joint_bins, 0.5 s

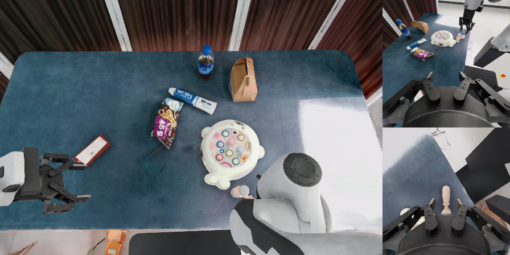R joints -6 -6 14 -165 4 159 81, 350 -206 78, 0 0 -100, -85 52 0, 56. L joints -4 -32 31 -164 -33 128 70, 344 270 224, 23 -63 -74, -94 -35 0, 70. Camera 207 -12 866, 43 3 -90, 6 -100 0

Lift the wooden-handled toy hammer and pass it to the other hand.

123 151 125 127 110 151 137 168 128 128 128 128 128 128 128 210
